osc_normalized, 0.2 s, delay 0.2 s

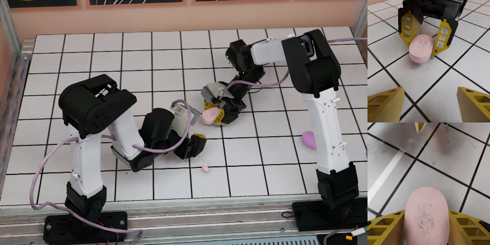R 336 -40 37, -23 64 -73, 88 45 12, 41. L 255 26 60, 62 -66 -42, -73 -68 0, 54. Camera -672 116 1124, 67 -5 -74, -7 -100 0

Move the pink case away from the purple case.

[-0.007, 0.000, -0.020, -0.008, 0.019, 0.002, 0.26, 0.000, 0.000, 0.000, 0.000, 0.000, 0.000, -0.15]
